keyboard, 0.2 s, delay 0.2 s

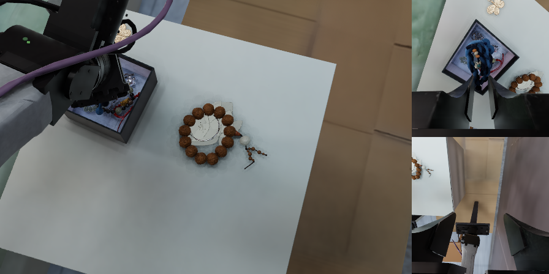R 296 450 50, 12 88 45, 97 0 -26, 87. L -143 658 249, -8 89 45, 97 -3 23, 23. Camera 755, 0 97 26, 100 0 0

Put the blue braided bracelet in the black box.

L> d1 f8 w2 e1 x4
